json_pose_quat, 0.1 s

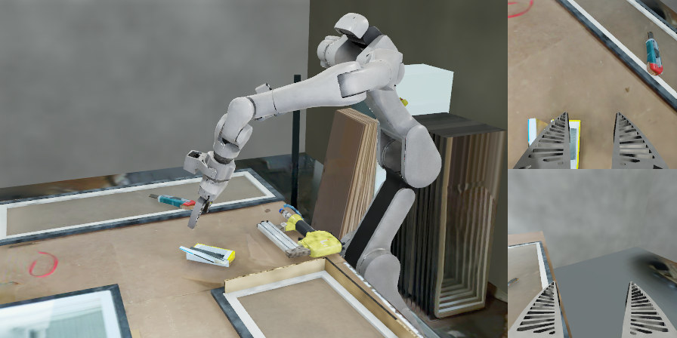R 286 -481 208, 81 -45 -38, -48 -87 0, 119. L 601 152 105, 19 -41 -89, -68 -71 17, 80. Camera 998 1674 828, -33 -88 -34, -94 35 0
{"right": {"position": [0.286, -0.481, 0.208], "rotation": [0.139, 0.804, -0.208, 0.540], "gripper": 0.119}, "left": {"position": [0.601, 0.152, 0.105], "rotation": [0.160, 0.909, -0.346, 0.168], "gripper": 0.080}}

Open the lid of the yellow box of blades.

{"right": {"position": [0.286, -0.480, 0.208], "rotation": [0.139, 0.804, -0.207, 0.539]}, "left": {"position": [0.601, 0.214, 0.099], "rotation": [0.169, 0.916, -0.326, 0.160], "gripper": 0.082}}
